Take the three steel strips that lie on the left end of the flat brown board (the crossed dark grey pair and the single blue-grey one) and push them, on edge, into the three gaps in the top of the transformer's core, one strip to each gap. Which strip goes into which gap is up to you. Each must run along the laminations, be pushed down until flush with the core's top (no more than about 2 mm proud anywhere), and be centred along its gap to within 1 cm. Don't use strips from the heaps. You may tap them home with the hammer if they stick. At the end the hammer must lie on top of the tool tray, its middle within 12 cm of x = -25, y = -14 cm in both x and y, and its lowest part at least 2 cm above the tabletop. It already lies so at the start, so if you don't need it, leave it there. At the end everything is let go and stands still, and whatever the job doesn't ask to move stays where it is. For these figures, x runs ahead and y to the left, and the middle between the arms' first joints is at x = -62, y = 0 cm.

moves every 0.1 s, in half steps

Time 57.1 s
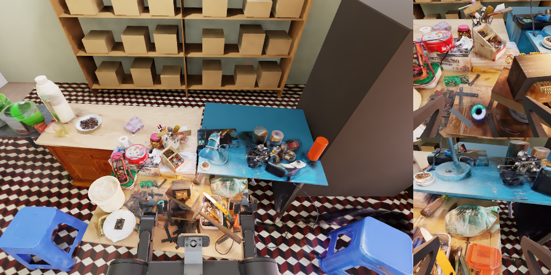C547 R552766387502538592600496500099e563776270 L436765386502537593600501498099e423776269

L478506493489496491460
L459512488478490486460
L426526499467478480460
L414544510459474471474
L417564532457466474490
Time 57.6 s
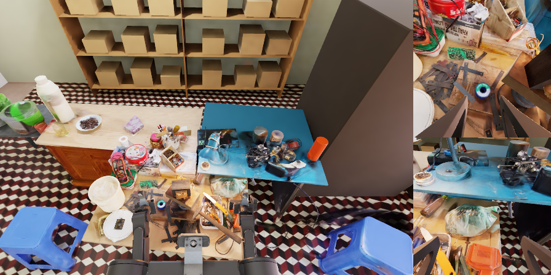C547 R552766387502538592600496500099e563776270 L423775384498562578598484515040e424776275

L430588539453464476500
L456602544451464475500
L472608544449460474500
L493614545451460475500
L497616543450458480500
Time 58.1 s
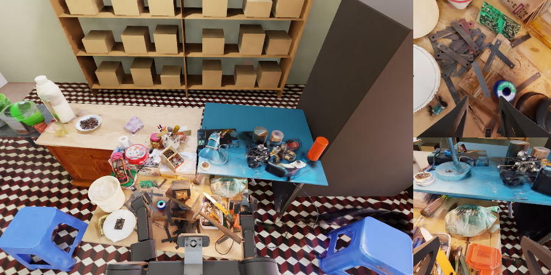C547 R552766387502538592600496500099e563776270 L412798393489589544580482557038e429773297

L513622535448456483500
L523622533448456486500
L533598523460470487500
L531574509469482491500
L518542499484492495500
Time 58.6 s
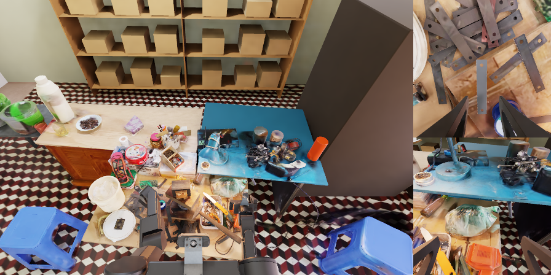C547 R552766387502538592600496500099e563776270 L413819399487599510558499582038e434765320

L516522495491500496500
L511506499
L512502501
L512502501
L510502503e496498502
L509504502
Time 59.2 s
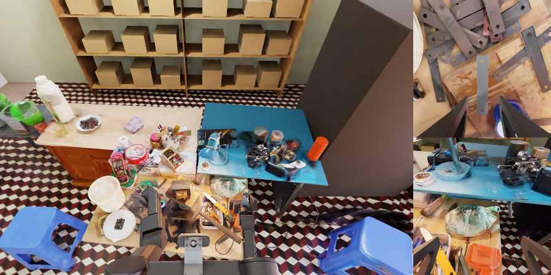C547 R552766387502538592600496500099e563776270 L415821398488599508557500582038e434764321

hold
L497498500
L497498500
L496496502
L496498502
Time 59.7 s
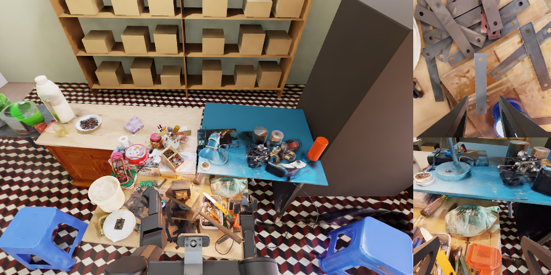C547 R552766387502538592600496500099e563776270 L416821398488599508558501581038e434764322

hold
hold
hold
hold
L497506498
L494512495
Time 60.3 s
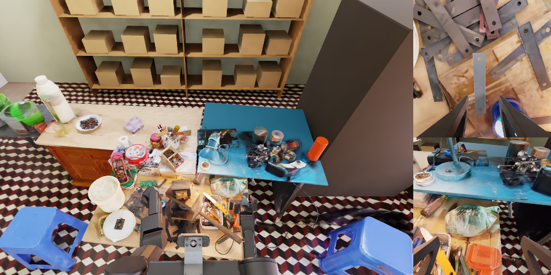C547 R552766387502538592600496500099e563776270 L416821399488599508558500581038e434764322

L493526492500498500500
L492538491
L493534487497496498500
L494526488495494496500
L491512496
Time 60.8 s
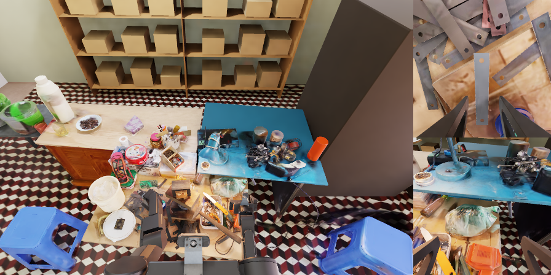C547 R552766387502538592600496500099e563776270 L416827397488599508558500582038e434764322

L493504500
L492498501
L490498500
L490500500
L490500500
L490498500
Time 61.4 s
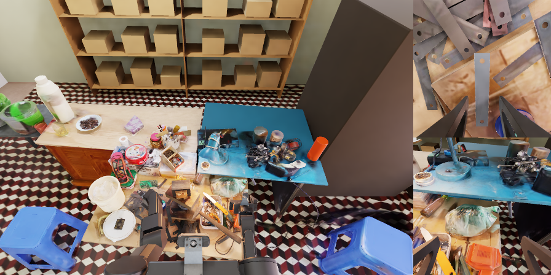C547 R552766387502538592600496500099e563776270 L416828397489599507557500582038e434764322

L493498500
L496500499
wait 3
L500502500
L500504500
L500508500
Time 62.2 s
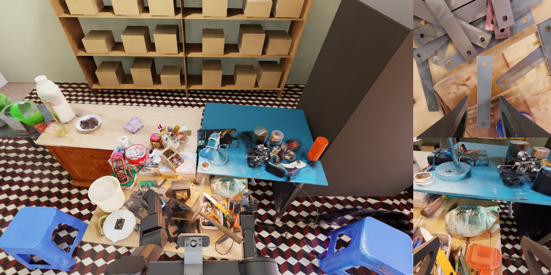C547 R552766387502538592600496500099e563776270 L415828397489599508556500583038e434764322

L501508498
L500508497
L500508497
L500510497
L500500500
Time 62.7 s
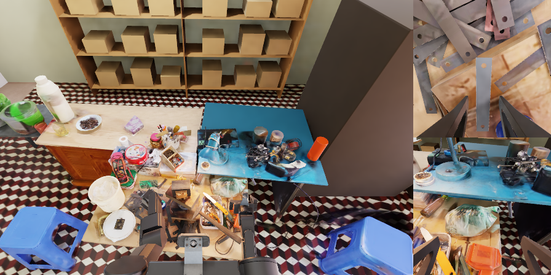C547 R552766387502538592600496500099e563776270 L415829398489599508556500583038e434763323

L500500500500500500500
hold
hold
L500500500500500500462
L500500500500500500463
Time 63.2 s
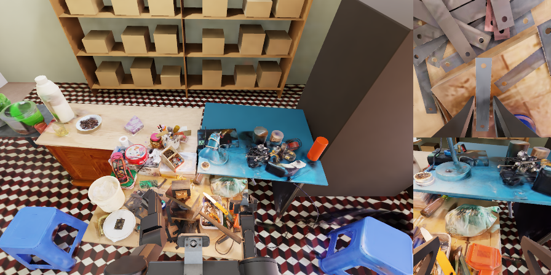C547 R552766387502538592600496500099e563776270 L415829398489599508556500583020e434763323

L500500500500500500478
L500500500500500500485
L500500500500500500485
L500500500500500500485
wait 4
R490490500495494496460 L491486498
R480480500490490493460 L482472497
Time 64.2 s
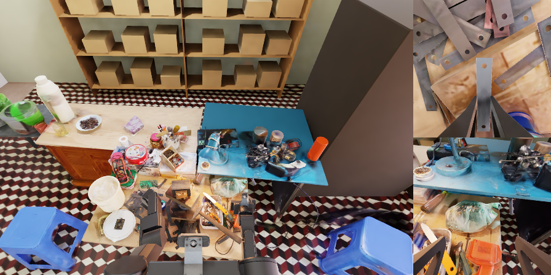C547 R551768386501543590600495501074e563776271 L415827398491599507556499583016e433764322

R466454504490482487460 L473448499
R457438507489476484463 L471436495502502507490
R452432511489474481478 L478428499514524508490
R444436510486472482493 L487426500524546508490
R436440514488468483500 L483422489529552515490
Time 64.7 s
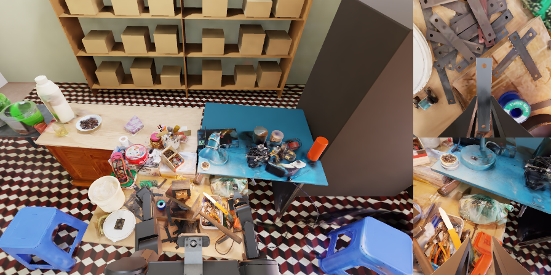C547 R539758386489559580596484524025e569773287 L411812397492598518572493569016e428767313

R439442517488468483500 L486414489531556516490
R441450518487468485500 L499404494534558518490
R441454521488468486500 L506402495535556524490
R440466522487468485500e529450600 L520408490533556526490
R440472522485466483500e571418612 L529414489532556527490e430492447
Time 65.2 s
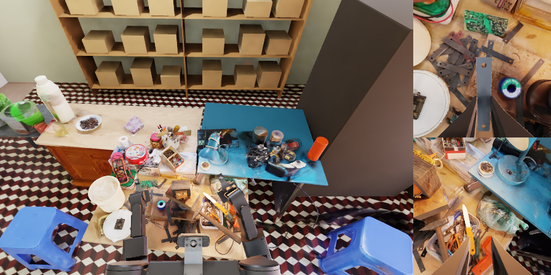C547 R522747389473571565582481554025e573764311 L412790396494587549597494523016e415770297

R446476524486466482500 L536418490531554531490e430486454
R451478528487468480500 L538422489530552536490
R442486526484466485500e533398598 L554428488532550534490
R442486526485464486500e510408588 L561432489530550536490
R451490531487468487500 L564440489530546540490
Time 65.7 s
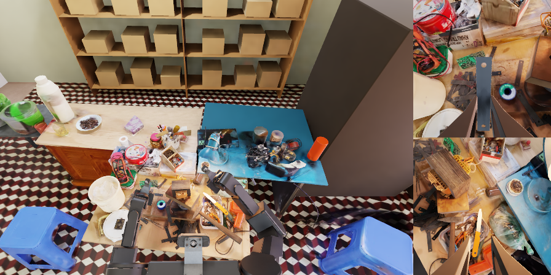C547 R507740394463582545557482580025e583740336 L421771396497567574595525482016e401766290

R446494532487468490500 L569442492533544543490
R434496530485468493500e473424568 L580452491530542543490
R428494528486466495500e471414571 L583460490530540546490
R442496533489466491500 L588464497530538546490
R439502531487468497500 L591470499529534547490
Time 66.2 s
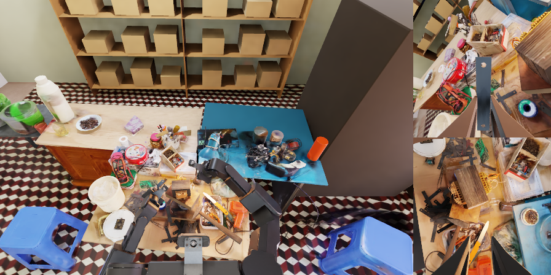C547 R493738399456587524529488595025e578725350 L435760396499544590570565469016e395763290

R431512528486466499500e443430552 L596472506532530550490
R435514529486466499500e441418551 L597474508534528548490
R456516534492474494500 L598490510531524549490
R456522524491480498500 L596502516530520550490
R466526509490484500500e457460520 L589516518524516544490
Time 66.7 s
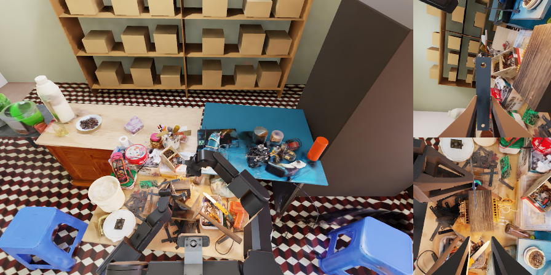C547 R476741402449586500497499600025e563711360 L456752400504510599518598489016e396760301

R478524509493490500500e472458517 L582520518520512536490
R500516513501496496500 L567522511512508524490
R503522510 L552520507508506516490
R500530500 L535510504504504508490
R500534497 L527510501
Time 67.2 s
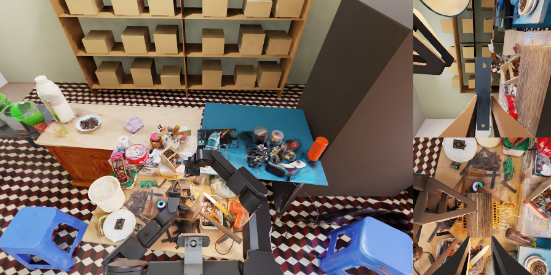C547 R475744405449586498494499600025e560707362 L464754403506500600500600500016e399760307

R496534495e494502501 L522504497
R495530494e494498501 L524504495
R501520498 L522504497
R502508501 L518504496
R502506501 L508502499
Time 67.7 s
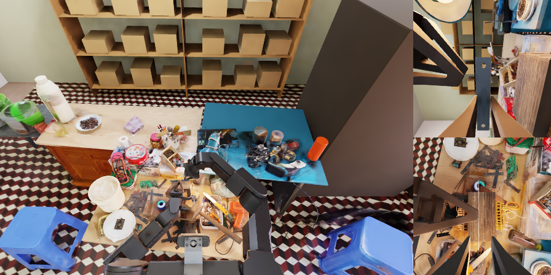C547 R474748404449586497494500600025e560707362 L466754402507501600501600499016e401760308

R502506501
R502506501
R502506501
hold
hold
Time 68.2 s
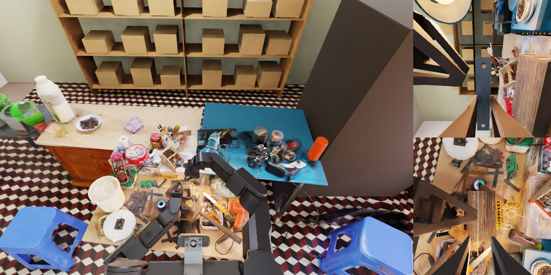C547 R474749404450586497494500600025e560708362 L467754402508501600501600499016e401760308

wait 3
R498506496
R498510493
R497512488
R499512489
R499514489499498502495
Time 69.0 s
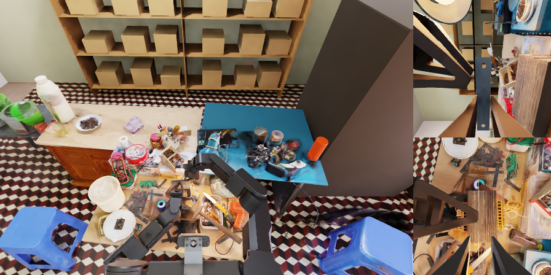C547 R474750403450587497494500600025e560708362 L467754402508501600501600499016e401760308

R501516496500500500495
R502514494
R502510494
R502506494
R501504496
R501504496
R501504496
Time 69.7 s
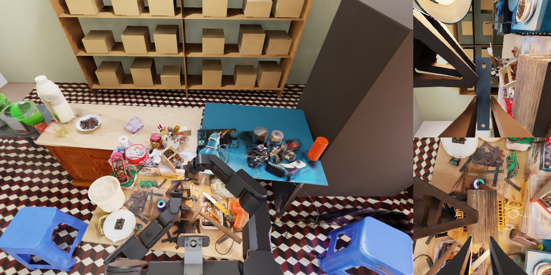C547 R474752403450587498494500600021e560709361 L467754402508501600501600499016e401760308

R501504496
R500502497
hold
hold
hold
R500500500500500500479
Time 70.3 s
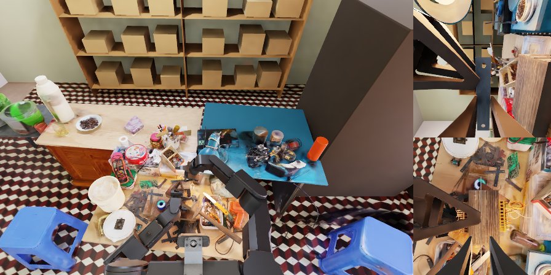C547 R474753403450587497494500600014e560710361 L467754402508501600501600499016e401760308

R500500500500500500479
R500500500500500500493
hold
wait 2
L500500500500500500517
L500500500500500500517
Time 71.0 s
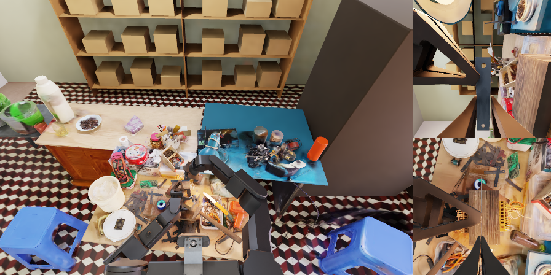C547 R474753403450587497494500600000e560710361 L467754402508501600501600499024e401760308

L500500500500500500515
hold
hold
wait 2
R500504507499498502500 L496500489500504500500
R498508516 L491500478500508500500
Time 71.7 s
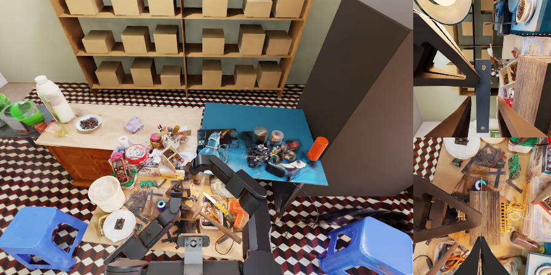C547 R474753403449586496493500600000e559710361 L468754402509500600501600500031e399760307

R499522527499502502500 L471506468502514501500
R495528526499502504500 L448512460500518503500
R498532519 L428524463496518505500
R501536511 L427514470499518504500
R500532503 L441504482500510503500
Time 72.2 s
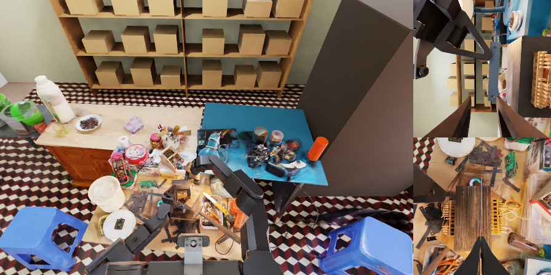C547 R474759407447585497493499600000e556711362 L461756395527500596501600500031e387754300

R497524500 L450502490500504503500
R496512499 L472498494
R497506500 L475502496
R498504499 L478500499
R498504499 L481500498
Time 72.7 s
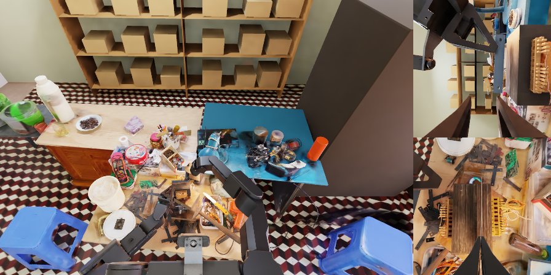C547 R474762407447585497494500600001e555712361 L457756394529499596501600501031e383752298

R497504498 L480500497
R497504498 L486498499
R498504499 L493498500
hold
hold
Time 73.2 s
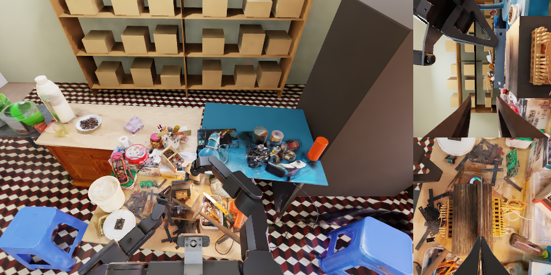C547 R473762407447585497494500600001e555712361 L455756394528500596500600500031e382751297

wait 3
R498502499500498500500
R497506498499496502500
R497510500
R502514501
R503508500
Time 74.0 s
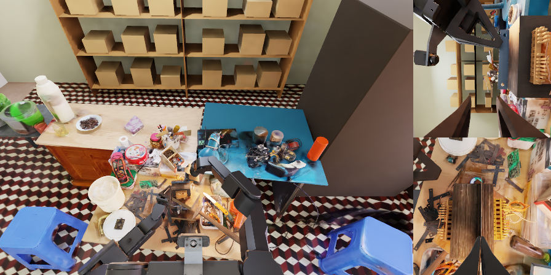C547 R473764407447585496492500600001e553712362 L455756394528500596500600500031e382751297

R501504498
hold
hold
R502504501
R502508501
R502512501500502497500
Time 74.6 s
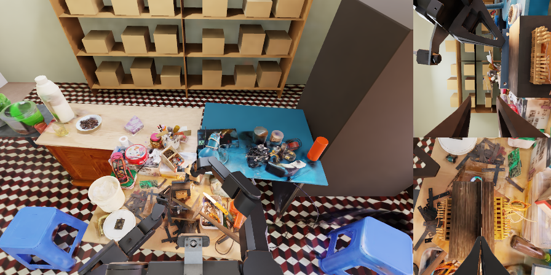C547 R473765407447585495492501600001e553712361 L455756394528500596500600500031e382751297

R500514500
R500510500
R500504500
hold
hold
hold
